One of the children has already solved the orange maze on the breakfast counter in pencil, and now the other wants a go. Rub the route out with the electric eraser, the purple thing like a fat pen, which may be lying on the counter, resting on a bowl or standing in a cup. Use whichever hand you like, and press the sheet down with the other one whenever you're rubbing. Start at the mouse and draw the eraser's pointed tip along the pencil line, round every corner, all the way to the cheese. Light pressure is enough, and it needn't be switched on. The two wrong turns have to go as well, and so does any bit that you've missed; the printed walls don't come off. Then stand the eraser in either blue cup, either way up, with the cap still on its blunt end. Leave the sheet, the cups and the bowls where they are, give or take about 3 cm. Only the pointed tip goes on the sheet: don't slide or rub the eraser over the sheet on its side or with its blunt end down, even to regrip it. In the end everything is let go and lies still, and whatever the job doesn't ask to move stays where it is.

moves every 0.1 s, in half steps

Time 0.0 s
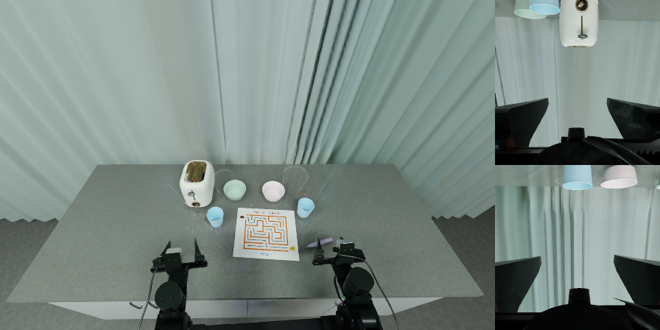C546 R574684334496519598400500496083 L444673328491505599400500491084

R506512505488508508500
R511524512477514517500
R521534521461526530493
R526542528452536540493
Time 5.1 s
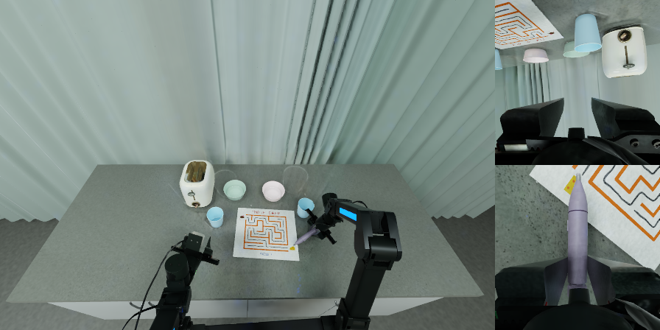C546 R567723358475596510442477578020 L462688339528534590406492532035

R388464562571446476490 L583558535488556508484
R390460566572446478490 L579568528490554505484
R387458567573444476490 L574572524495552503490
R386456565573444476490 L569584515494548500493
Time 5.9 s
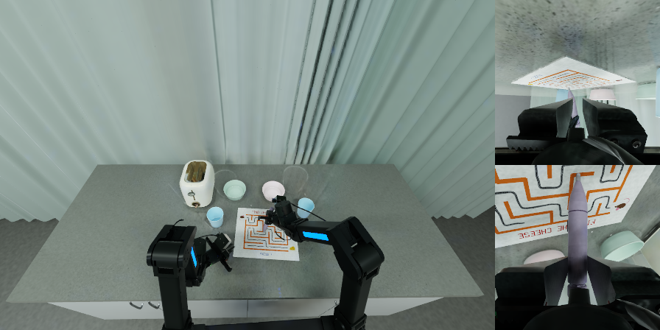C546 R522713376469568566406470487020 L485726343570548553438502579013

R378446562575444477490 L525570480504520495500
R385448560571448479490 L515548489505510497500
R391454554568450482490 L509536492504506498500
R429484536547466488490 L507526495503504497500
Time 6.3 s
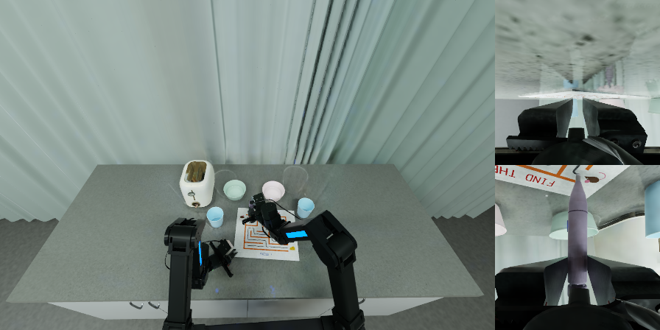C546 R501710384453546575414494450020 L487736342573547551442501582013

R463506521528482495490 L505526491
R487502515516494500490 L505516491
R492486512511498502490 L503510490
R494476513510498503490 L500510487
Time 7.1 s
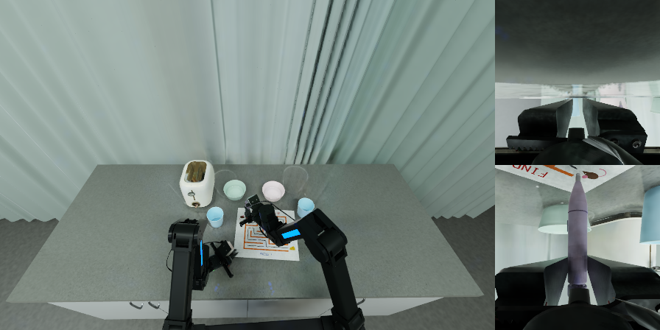C546 R498712386449540576417500445020 L487737342574544551444499583013

R499490504 L501510490
R500496503 L501508490
L499508492
L499508492
L501508493
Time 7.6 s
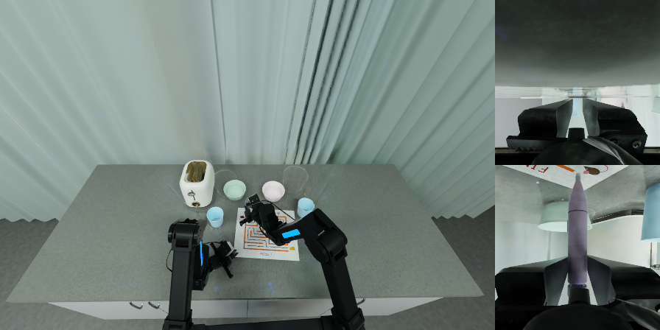C546 R498711386449540577417500445020 L487737342574544550444499583013

L500508494
L500506494
L500506494
L500506494
L500506494
L500506494
L500506494
L500506494
L500506494
R502512501 L500506494
R500526503 L500506494
R502532501 L500506494
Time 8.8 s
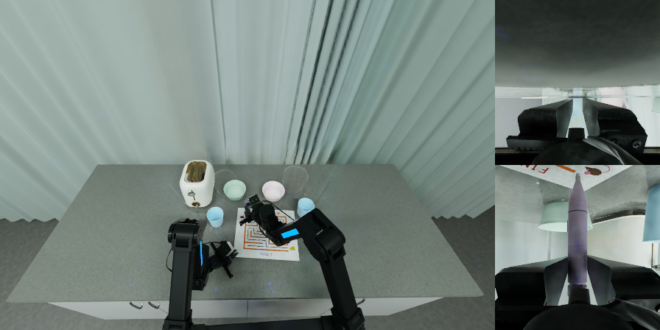C546 R498713387449539577416500445020 L487737342575544550444499583013

R501532498 L500506494
R510518498498500499490 L500506494
R521510497498502499490 L500506494
R517508483 L500508494
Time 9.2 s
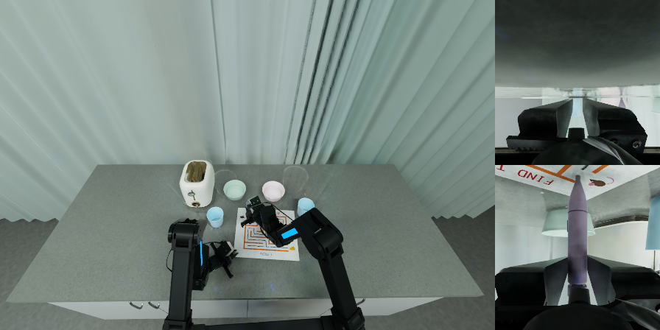C546 R500715387450539577416500446020 L487737342575544550444499583013

R506508468498498499490 L500506494
R498508459497496500490 L500506494
R495508456496494499490 L500506494
R513506469497498497490 L500506494
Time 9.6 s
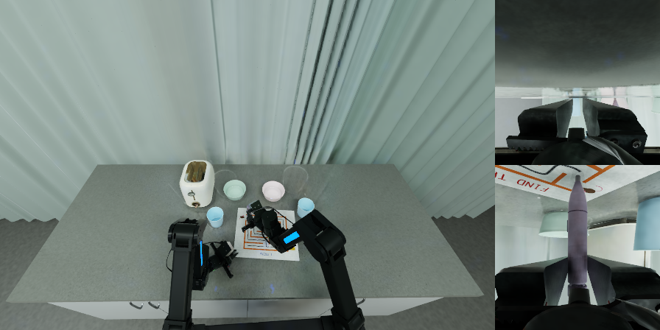C546 R501715381449539576417500444020 L487737342575544550444499583013

R530506484498502499490 L500506494
R541506493498506499490 L500506494
R542506494497508500490 L500506494
R526506509497506500490 L500506494
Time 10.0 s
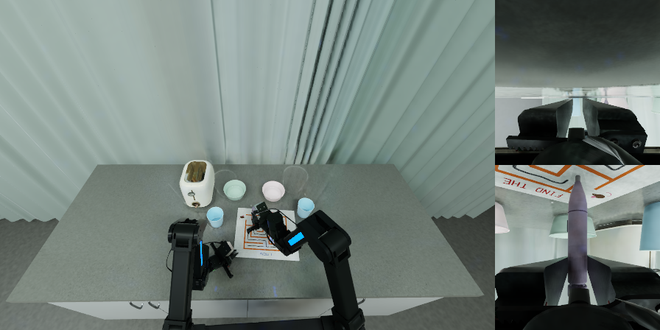C546 R507715380451539578415500447020 L487737342575544550444499583013

R513506525498506499490 L500506494
R507508532 L500506494
R505514531496504499490 L500506494
R524514515496508499490 L500506494
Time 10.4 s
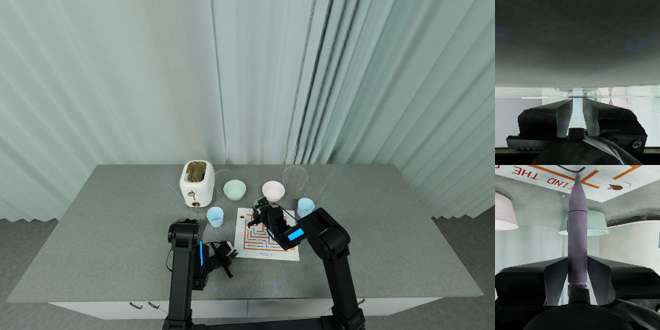C546 R508714386453538580414500449020 L487737342575544550444499583013

R540512500496508499490 L500506494
R552512492496510499490 L500506494
R553506493497510500490 L500506494
R553506493497510500490 L500506494
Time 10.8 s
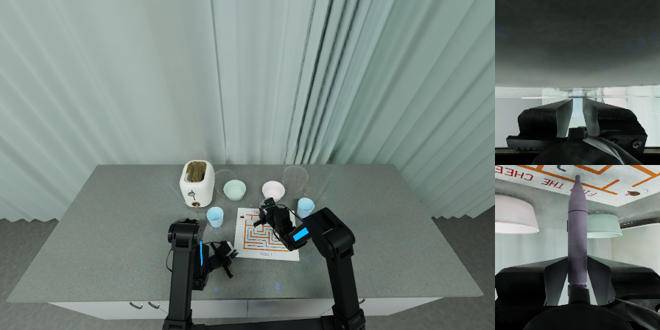C546 R517715386458539582411500454020 L487737342575544550444499583013

R553508493497510500490 L500506494
R531506479 L500506494
R510506464498500499490 L500506494
R498506456497496500490 L500506494
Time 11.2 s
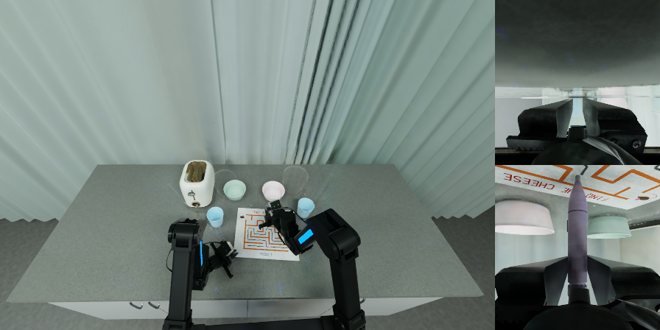C546 R523715383461539583410500457020 L487737342575544550444499583013

R497506458497494500490 L500506494
R516506472497500500490 L500506494
R536506483497506500490 L500506494
R550506491498510499490 L500506494
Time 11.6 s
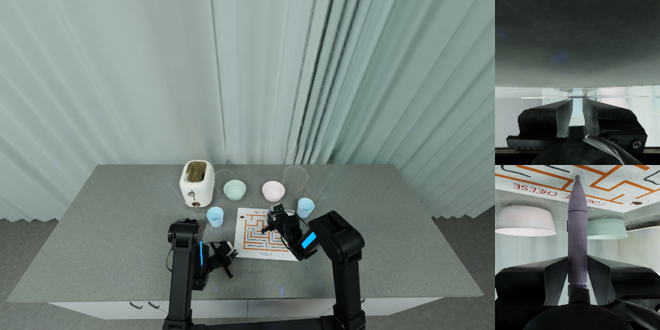C546 R527715378462539584409500458020 L487737342575544550444499583013

R553506490498512499490 L500506494
R553506490498512499490 L500506494
R552506492497512500490 L500506494
R534506479497506500490 L500506494
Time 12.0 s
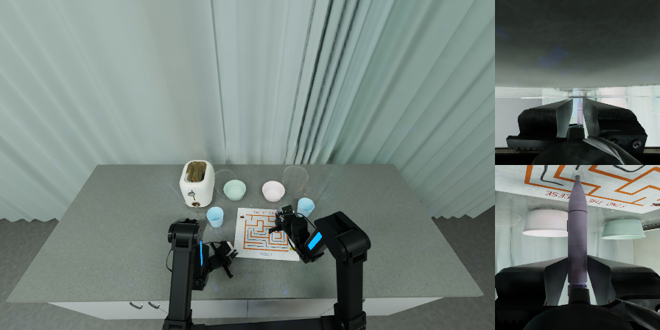C546 R535715378467539586407500464020 L487737342575544550444499583013

R512506465 L500506494
R500506457497496500490 L500506494
R497506455 L500506494
R513506469497500500490 L500506494
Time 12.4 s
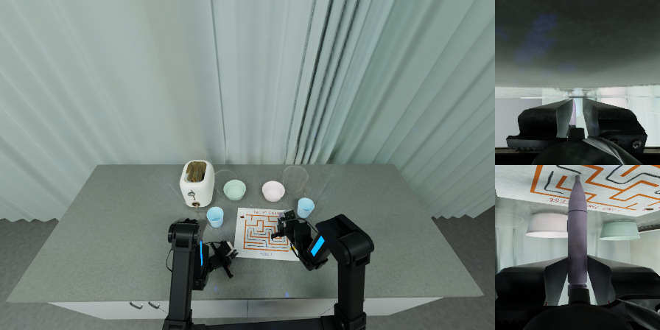C546 R537715371467539586407500464020 L487737342575544550444499583013

R527506484497506500490 L500506494
R538506490498510499490 L500506494
R539506491498510499490 L500506494
R525506474497504500490 L500506494
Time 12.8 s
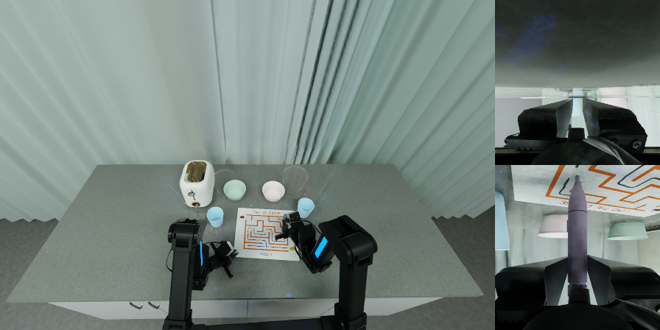C546 R543715369471539587405500468020 L487737342575544550444499583013

R509506455497498500490 L500506494
R499506446 L500506494
R494506442497494500490 L500506494
R496506444497494500490 L500506494
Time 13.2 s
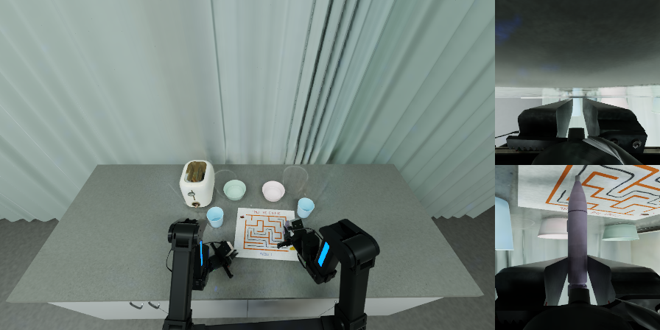C546 R543715361468539587406500466020 L487737342575544550444499583013

R497506445497494500490 L500506494
R479506466497490500490 L498506496
R461506484497488500490 L500506494
R450506494497486500490 L500506494
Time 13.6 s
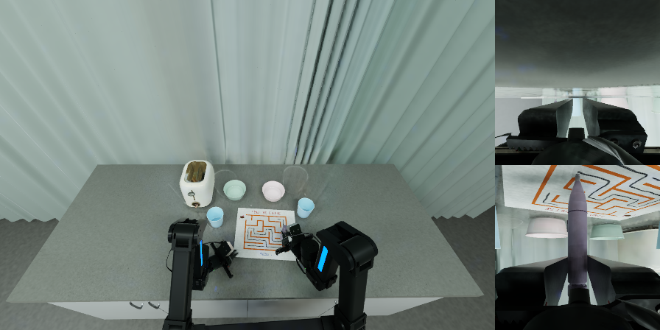C546 R538714356463538585409500460020 L487737342575544550444499583013

R451508495496486499490 L498506496
R454510495496486499490 L498506496
R451510495496486499490 L498506496
R471510512496494499490 L498506496
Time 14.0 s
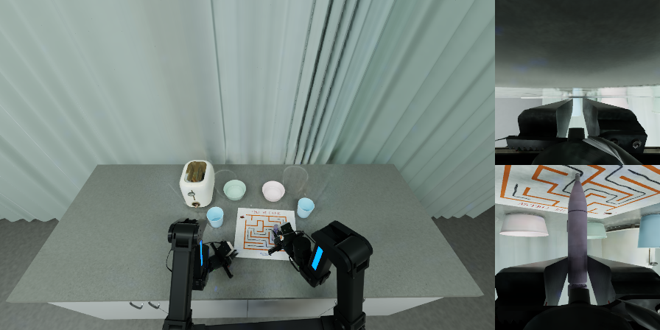C546 R529714357456537581412500452020 L487737342575544550445499583013

R492512530497502497490 L498506496
R507512541495508496490 L498506496
R509512542494508498490 L498506496
R507504522494504498490 L498506496
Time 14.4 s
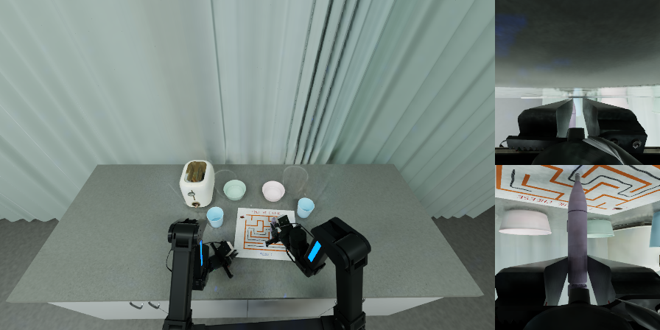C546 R528714366458538583411500455020 L487737342575544550445499583013

R506496502 L498506496
R502496494 L498506496
R502502494 L498506496
R502510494 L498506496
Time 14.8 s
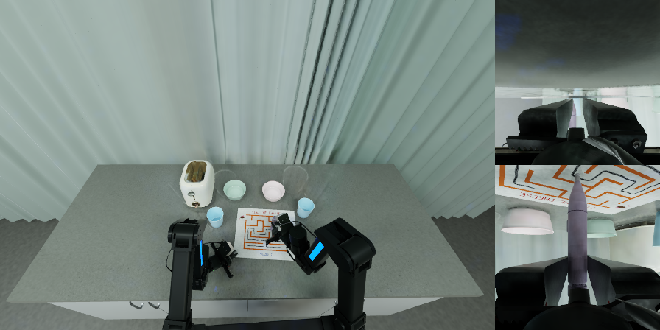C546 R529713366459539583410500456020 L487737342575544550445499583013

R501506496 L498506496
R501506496 L498506496
R501506496 L498506496
R501504496 L498506496
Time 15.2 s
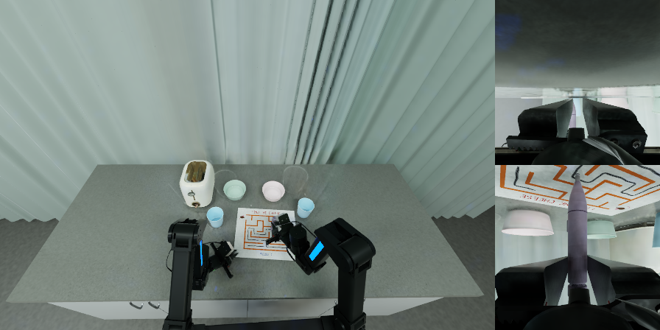C546 R529713366459539582410500456020 L487737342575544550445499583013

R501504496 L498506496
R501504498 L498506496
R501502498 L498506496
L498506496
L500506497
L498506496
L498506496
R509486492502502501490 L498506496
R520472483502504501490 L498506496
R548478460502510501490 L498506496
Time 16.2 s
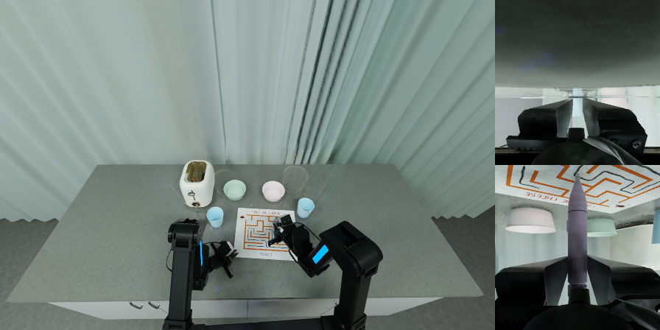C546 R532711362460539583410500457020 L487737342575544550445499583013

R575498438500514500490 L498506496
R558516455500510500490 L498506496
R525518487504506501490 L500506497
R504518501506502502490 L498506496
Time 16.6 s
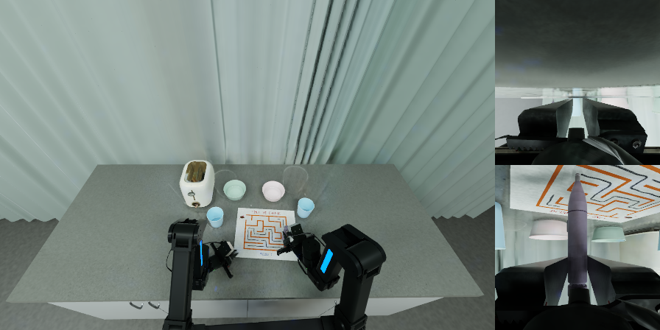C546 R540714355465540585408500462020 L487737342575544550445499583013

R502520501 L498506496
R487510502502496501490 L498506496
R474510499497492500490 L498506496
R459512499496488499490 L500506497
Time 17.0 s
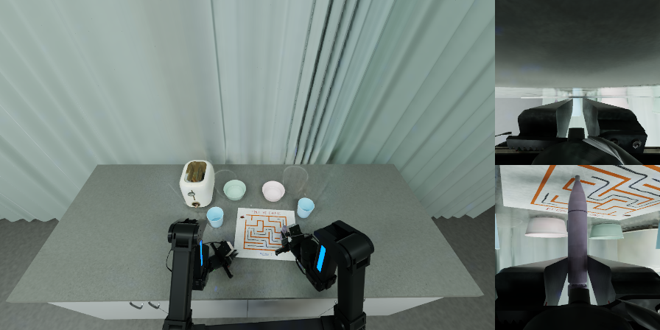C546 R538715356463537585408501460020 L487737342575544550445499583013

R450510497496486499490 L498506496
R447510497496486499490 L498506496
R447510497496486499490 L498506496
R470510516496494499490 L500506497
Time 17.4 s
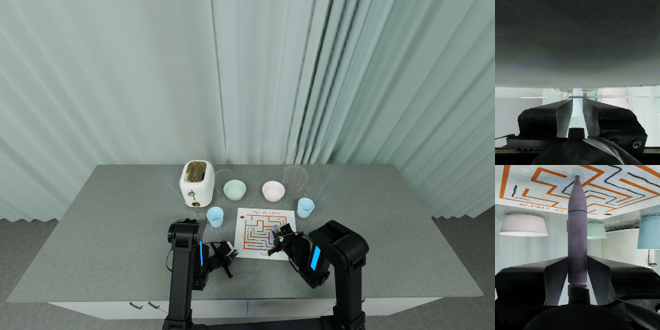C546 R528715357456537582412501452020 L487737342575544550445499583013

R491510535496502499490 L498506496
R503508545496508499490 L498506496
R508508546496508499490 L498506496
R506508548496508499490 L498506496
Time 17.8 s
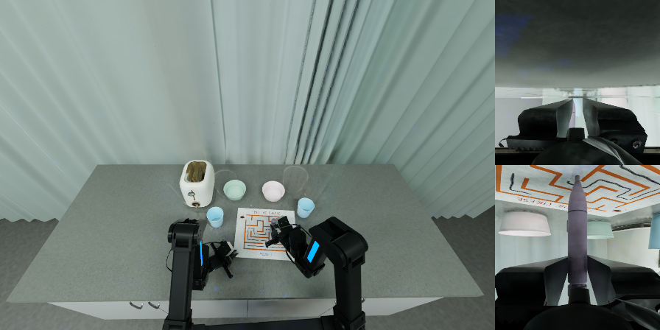C546 R528715366458537583411500455020 L487737342575544550445499583013

R506508548496506499490 L498506496
R489508528496500499490 L498506496
R472508511496496499490 L498506496
R460508500497492500490 L500506497
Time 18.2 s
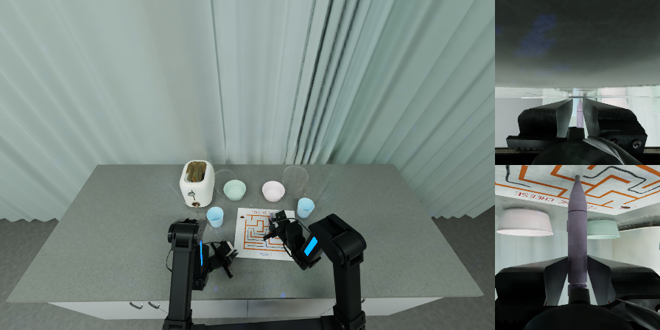C546 R525715371459538583410500455020 L487737342575544550445499583013

R459506499497492500490 L500506497
R473506485497492500490 L498506496
R486508470496494499490 L498506496
R494506461497494500490 L498506496
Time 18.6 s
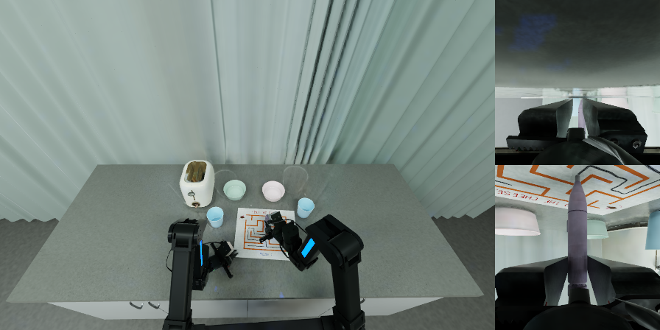C546 R521715368455538581412500452020 L487737342575544550445499583013

R494508458498494499490 L500506497
R477506475498492499490 L498506496
R458506490496490499490 L498506496
R449508498496488499490 L500506497
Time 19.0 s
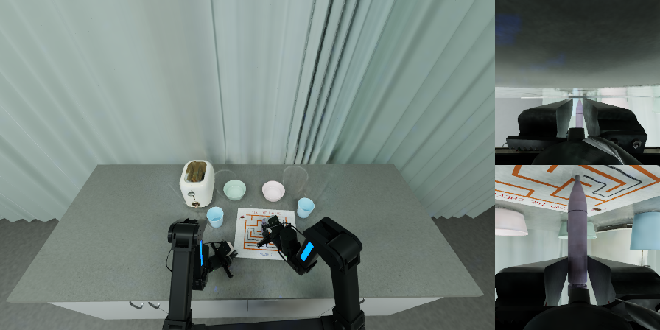C546 R516715365451538579415501447020 L487737342575544550445499583013

R448508500497488500490 L500506497
R448506500497488500490 L498506496
R446506498497488500490 L498506496
R468506512497494500490 L500506497
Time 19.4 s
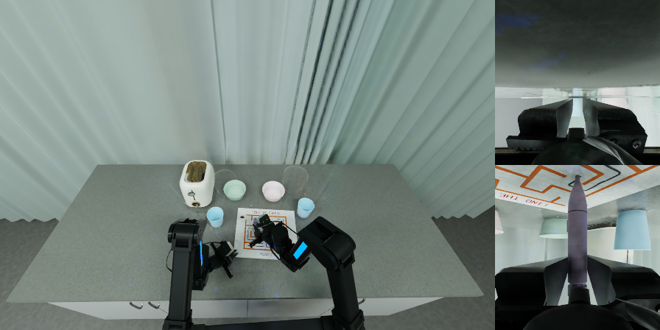C546 R507715365446538575419500442020 L487737342575544550445499583013

R489508525498502499490 L498506496
R501506535497506497490 L498506496
R504506538497506497490 L500506497
R490508523498502499490 L498506496
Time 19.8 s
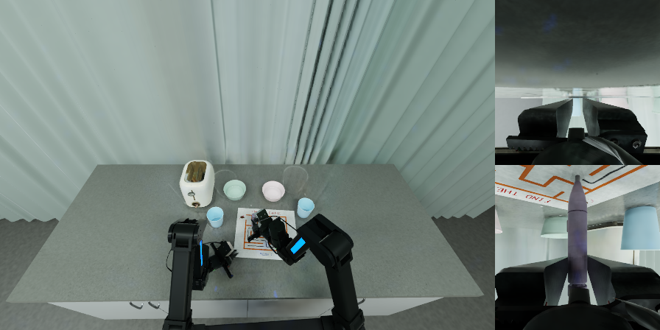C546 R506715371448538576418500443020 L487737342575544550445499583013

R474508509498496499490 L498506496
R462506501498494499490 L498506496
R459506499497492500490 L498506496
R473506479497492500490 L500506497
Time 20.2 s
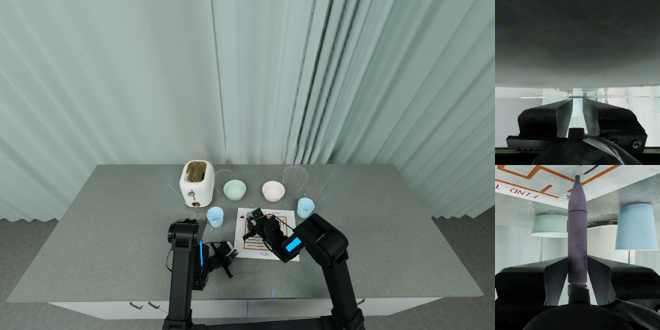C546 R500715372445538575419501441020 L487737342575544550445499583013

R487506460497492500490 L500506497
R492508448497492497490 L498506496
R493508447497490497490 L498506496
R495506448497490500490 L498506496
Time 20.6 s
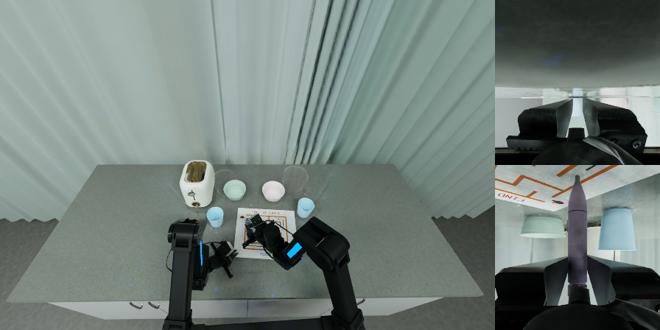C546 R499715364442538572422501437020 L487737342575544550445499583013

R494506445497490500490 L498506496
R517506462497496500490 L500506497
R540508481497504500490 L500506497
R555506494498510499490 L498506496
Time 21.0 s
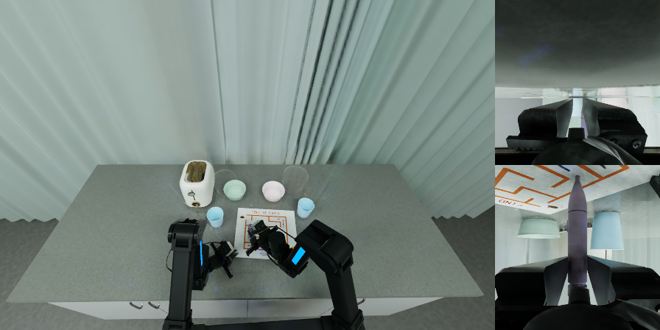C546 R503715358440538571424500435020 L487737342575544550445499583013

R559508496498512499490 L498506496
R561508497497514497490 L498506496
R562506498497514497490 L498506496
R564508497497514497490 L500506497
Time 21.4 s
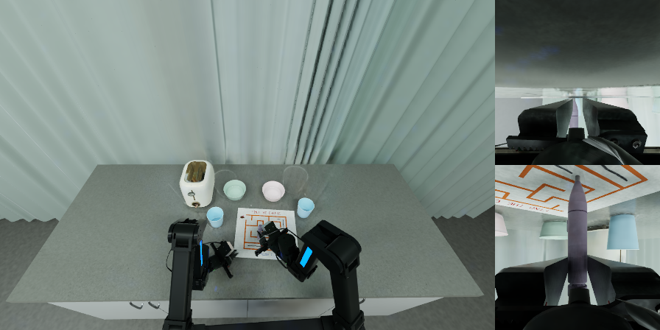C546 R514715357446538575419500441020 L487737342575544550445499583013

R561508497498514499490 L498506496
R539498497498510499490 L498506496
R517488499497506497490 L498506496
R504490498 L500506497
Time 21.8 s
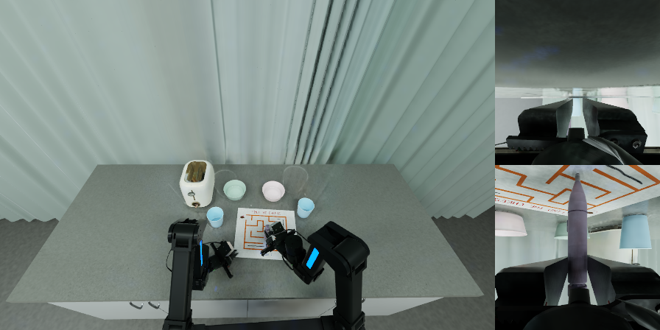C546 R520714356450539577416500446020 L487737342575544550445499583013

R503498500 L500506497
L498506496
L498506496
L500506497
L498506496
L498506496
L498506496
L500506497
L500506497
L498506496
L498506496
L500506497
R500510500 L498506496
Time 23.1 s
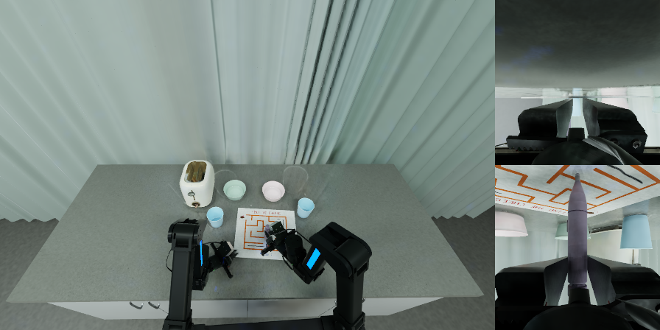C546 R520714356450539577416500446020 L487737342575544550445499583013

R500520503 L498506496
R499514489502496501490 L500506497
R498508472 L498506496
R497508461498492499490 L498506496
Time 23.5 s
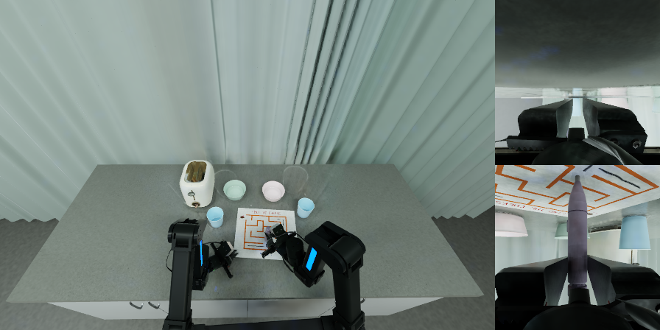C546 R521715354450537578416500446020 L487737342575544550445499583013

R494508458497490497490 L498506496
R518510470497498497490 L498506496
R537510482497506497490 L500506497
R553508490498512499490 L498506496
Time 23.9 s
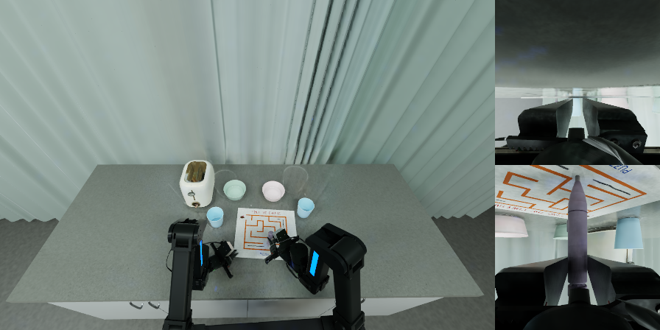C546 R524715350450537578416500446020 L487737342575544550445500583013

R559508493497514497490 L498506496
R558508494497514497490 L500506497
R558510494497514497490 L498506496
R556508493497514497490 L498506496
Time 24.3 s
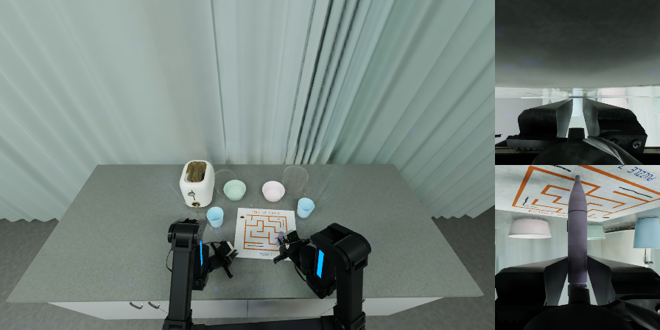C546 R535715349457537582411499454020 L487737342575544550445500583013

R556508493497516497490 L500506497
R556508493497516497490 L500506497
R559508493498518496490 L498506496
R532486496498510496490 L498506496
